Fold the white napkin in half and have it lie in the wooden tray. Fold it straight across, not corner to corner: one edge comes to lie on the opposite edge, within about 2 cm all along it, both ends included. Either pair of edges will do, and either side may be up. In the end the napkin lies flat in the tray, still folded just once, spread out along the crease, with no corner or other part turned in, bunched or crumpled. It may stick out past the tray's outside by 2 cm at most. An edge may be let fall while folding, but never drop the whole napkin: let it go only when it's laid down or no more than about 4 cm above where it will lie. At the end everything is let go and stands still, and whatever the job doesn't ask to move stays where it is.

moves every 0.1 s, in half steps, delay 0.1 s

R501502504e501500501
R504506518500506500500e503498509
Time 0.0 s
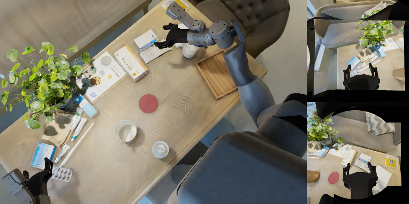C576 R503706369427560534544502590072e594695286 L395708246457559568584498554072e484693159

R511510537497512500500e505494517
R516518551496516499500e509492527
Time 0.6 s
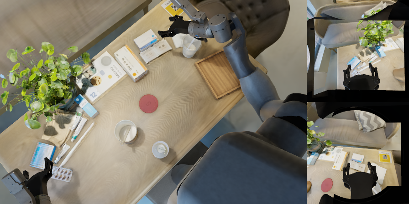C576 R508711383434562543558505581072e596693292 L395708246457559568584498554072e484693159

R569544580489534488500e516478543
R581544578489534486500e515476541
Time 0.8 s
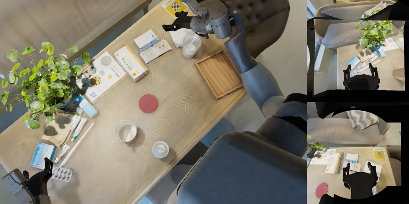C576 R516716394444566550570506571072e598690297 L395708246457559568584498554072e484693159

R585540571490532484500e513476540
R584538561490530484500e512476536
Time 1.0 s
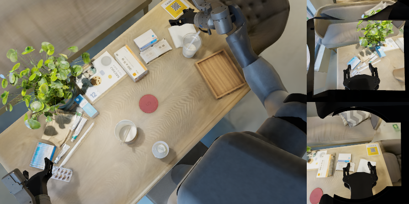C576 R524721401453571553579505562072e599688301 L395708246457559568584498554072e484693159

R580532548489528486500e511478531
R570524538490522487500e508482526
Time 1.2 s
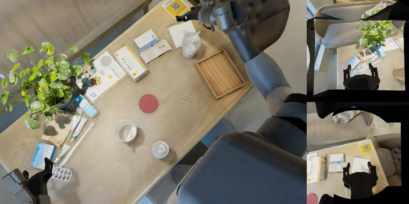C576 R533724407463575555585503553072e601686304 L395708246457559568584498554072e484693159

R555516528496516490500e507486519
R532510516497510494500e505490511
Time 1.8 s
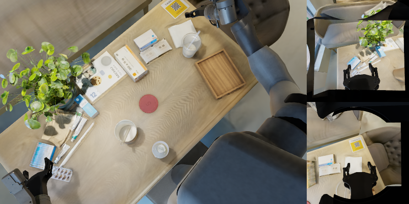C576 R542727412473579555590500543072e602683307 L395708246457559568584498554072e484693159

hold
R506524497492502497489
R510548496483504491489
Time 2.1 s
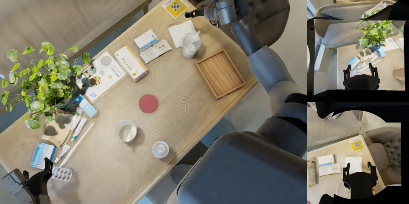C576 R542728411474579555590500543071e602683308 L395708246457559568584498554072e484693159

R513558496479506490481
R510556496480506491486e487484532
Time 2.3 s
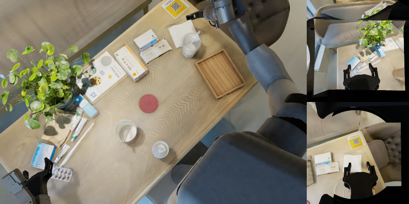C576 R544734411478584550591500542061e600683310 L395708246457559568584498554072e484693159

R511558495479506493480e491480534
R517558497480504488487
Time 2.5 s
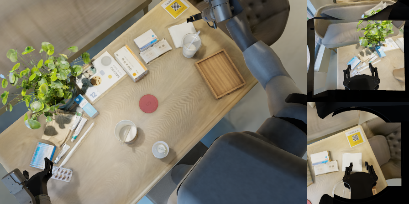C576 R545740410481588543592501540049e598682313 L395708246457559568584498554072e484693159

R514558497480504491481
R511558495480506491487
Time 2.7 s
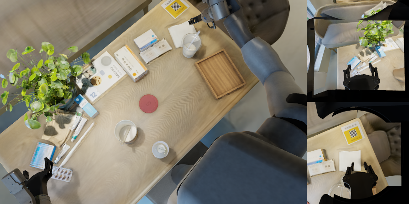C576 R546746409485592537592500538038e596680316 L395708246457559568584498554072e484693159

R510548496483504491490
R501540496487502496500e487474532
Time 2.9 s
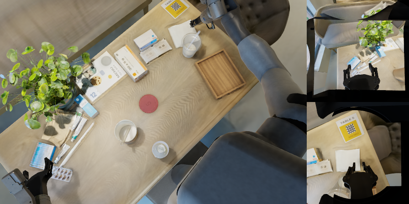C576 R548751409488594531593499537029e593679318 L395708246457559568584498554072e484693159

R501520499493500498500e501478521
R511506503
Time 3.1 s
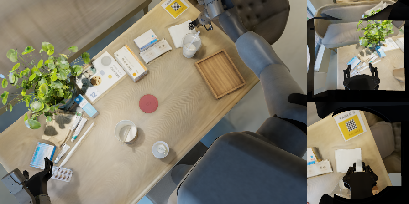C576 R547755408489596527593501536026e592677321 L395708246457559568584498554072e484693159

hold
hold
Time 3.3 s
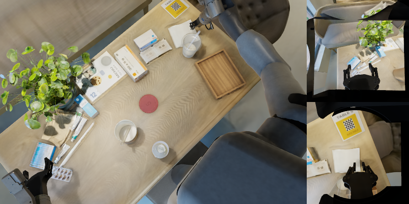C576 R548755409490596527593499536026e592676322 L395708246457559568584498554072e484693159

hold
R499506499
R499510499
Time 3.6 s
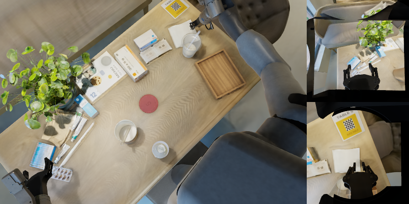C576 R548755409490596527593499536026e592676322 L395708246457559568584498554072e484693159

R500514497
R500514497e511488506
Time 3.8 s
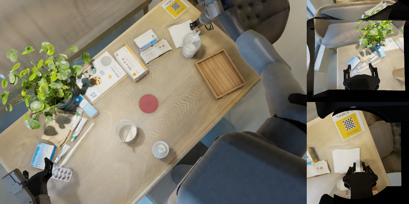C576 R548756408490596527593500536026e592676322 L395708246457559568584498554072e484693159

R501512496499498501500e514486509
R510510502
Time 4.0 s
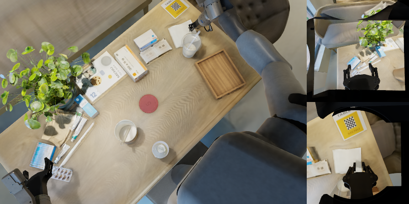C576 R548758408489596527593501537026e593675322 L395708246457559568584498554072e484693159

R503512503
R500512500
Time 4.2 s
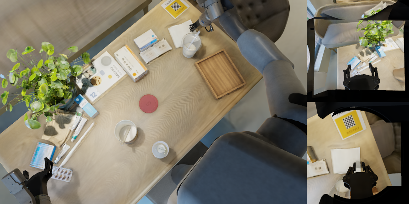C576 R549759408489596526593500537026e593674323 L395708246457559568584498554072e484693159

R499512499
R499514499e504490507
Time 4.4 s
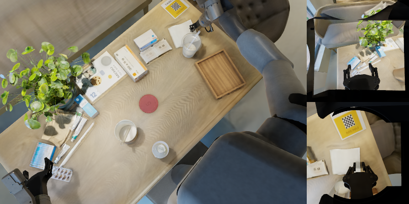C576 R549760408489596527593500537026e593674323 L395708246457559568584498554072e484693159

R499514499e504488510
R507512504
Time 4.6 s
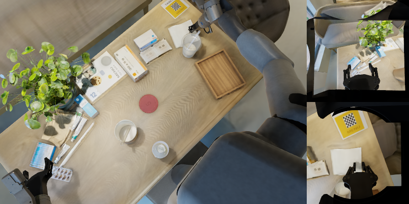C576 R548761408488596526593501537026e593673324 L395708246457559568584498554072e484693159

R503512503
R500500500
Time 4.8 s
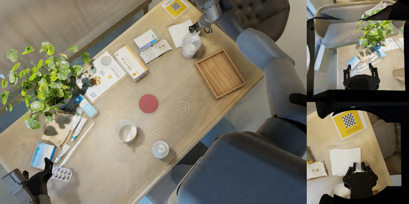C576 R548762408488596527593501537026e593673325 L395708246457559568584498554072e484693159

R500500500
hold
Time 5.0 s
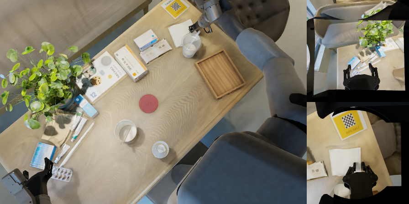C576 R548762408489596527593500537026e593673325 L395708246457559568584498554072e484693159

hold
R499502499501500501474
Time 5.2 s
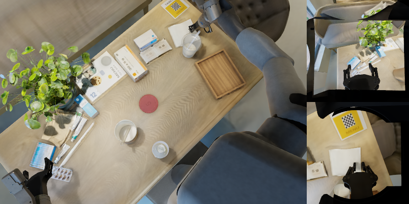C576 R548762409489596527593500537026e593673325 L395708246457559568584498554072e484693159

R499502499501500501474
R500502497499500501485
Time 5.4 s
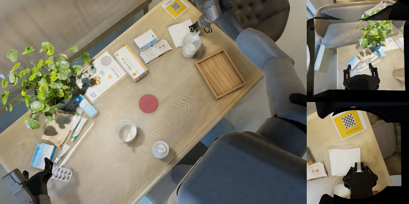C576 R548762408489596527593500537012e593673325 L395708246457559568584498554072e484693159

R499498501499500501492
R500498503500500500492
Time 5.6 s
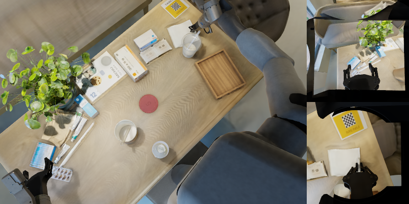C576 R548762408488596526593501537009e593673325 L395708246457559568584498554072e484693159

R501500501501500499492
R501474501
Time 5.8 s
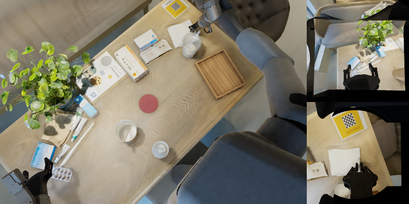C576 R548762408488596527593501537009e593673325 L395708246457559568584498554072e484693159

R501450499
R500460503
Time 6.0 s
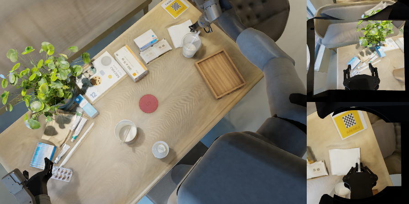C576 R548761408489596526593500537009e593673325 L395708246457559568584498554072e484693159

R500486503
hold
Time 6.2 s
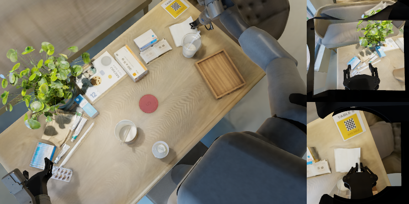C576 R548756409489596527593500537009e595672324 L395708246457559568584498554072e484693159

hold
hold
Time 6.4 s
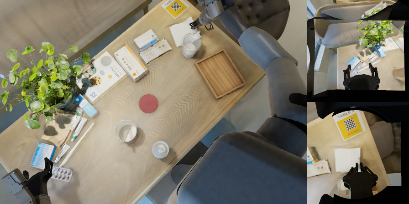C576 R548756408489596527593500537009e595672324 L395708246457559568584498554072e484693159

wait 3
R518468499500496500492
R534434498500494500492
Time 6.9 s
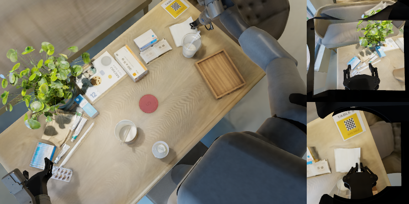C576 R548755408488596526593501538009e596672324 L395708246457559568584498554072e484693159

R554414498501492499492
R555414488501490499492e579438501
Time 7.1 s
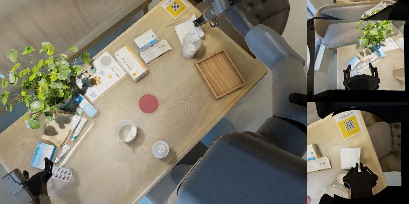C576 R552748408488596526592501540009e601669324 L395708246457559568584498554072e484693159

R563410470499490496492e596418496
R574406456499490493492
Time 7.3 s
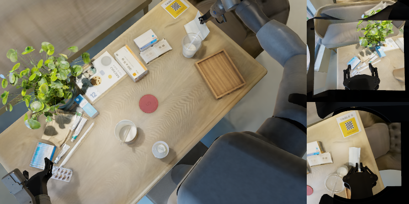C576 R555741406486596525591503542009e607665324 L395708246457559568584498554072e484693159

R575410431499492496492
R578416411e602426435
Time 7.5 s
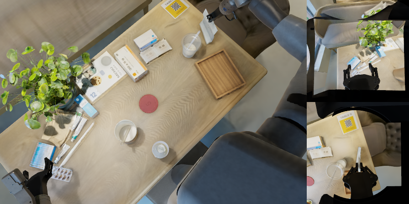C576 R561731402486596524589502545009e617656323 L395708246457559568584498554072e484693159

R585454381e601450403
R597478359e600466370
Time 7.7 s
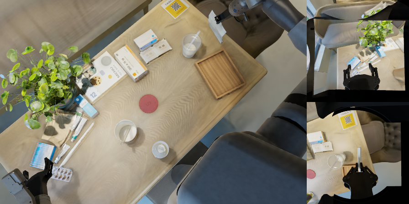C576 R568722393486596524589502546009e627650315 L395708246457559568584498554072e484693159

R609496339e596474340
R615500336e581470325
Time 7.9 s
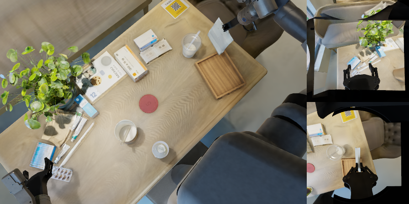C576 R576721381485596524589502546009e636648304 L395708246457559568584498554072e484693159

R569526358
R518548383
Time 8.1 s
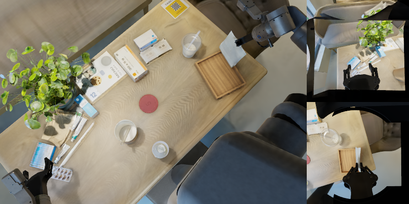C576 R586722366487596524589500546009e643646288 L395708246457559568584498554072e484693159

R458550407e509482475
R423542429e501486524
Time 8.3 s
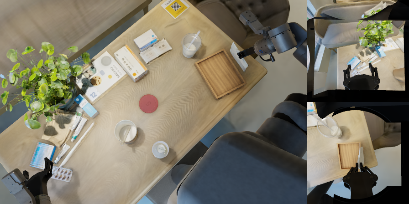C576 R586727356488596525589500545009e644645280 L395708246457559568584498554072e484693159

R416540445
R420542452
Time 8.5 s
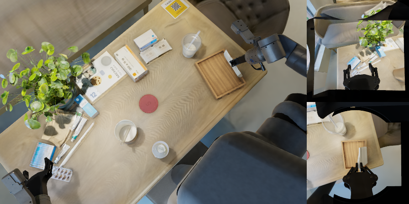C576 R579731350488596524589500545009e644644283 L395708246457559568584498554072e484693159

R434548464
R447554471
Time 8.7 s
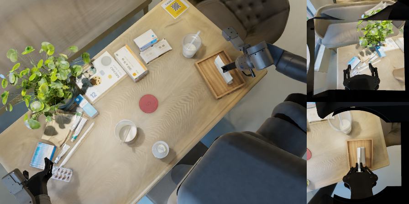C576 R572735346488596524589500545009e643646287 L395708246457559568584498554072e484693159

R462558478
R469558482
